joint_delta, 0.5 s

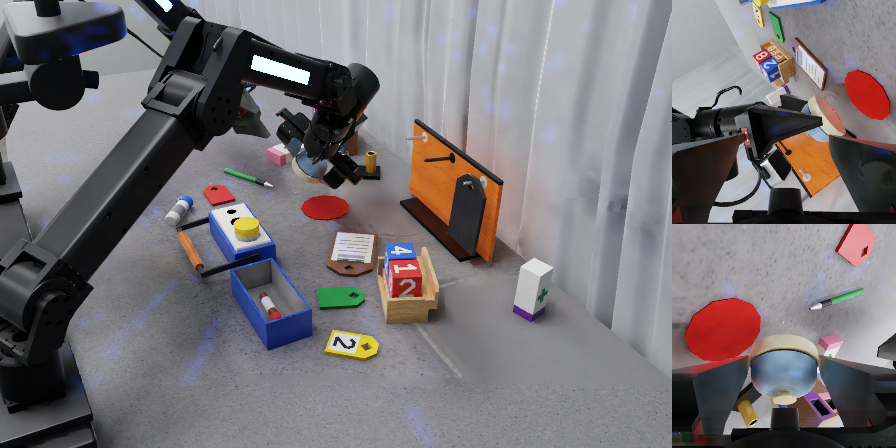R joints 26 150 126 -39 -31 10, 487 93 87, 8 64 -76, -43 71 55, 61. L joints 11 126 77 -28 72 17, 432 173 150, 25 -92 -31, 39 39 -83, 72. Camera 23 -833 611, 41 74 -53, 87 -49 0

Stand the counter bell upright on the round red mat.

R514518503529595296489 L500500500500500500501
